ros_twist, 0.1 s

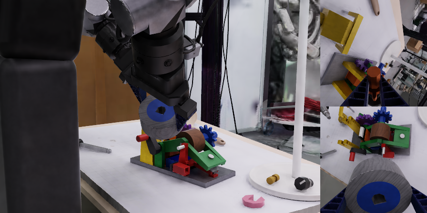R 176 -110 175, 38 55 -74, 43 -82 -39, 90. L 335 193 169, 45 -57 -68, 62 -35 70, 18. Camera -261 -909 385, 47 86 -21, 88 -48 0

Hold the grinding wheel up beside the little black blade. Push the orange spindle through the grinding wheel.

right_twist: {linear: {x: 0.010, y: 0.017, z: 0.023}, angular: {x: 0.17, y: -0.07, z: -0.05}}
right_gripper: {position: 0.049}
left_twist: {linear: {x: 0.008, y: -0.054, z: 0.021}, angular: {x: -0.02, y: -0.06, z: -0.08}}
left_gripper: {position: 0.000}
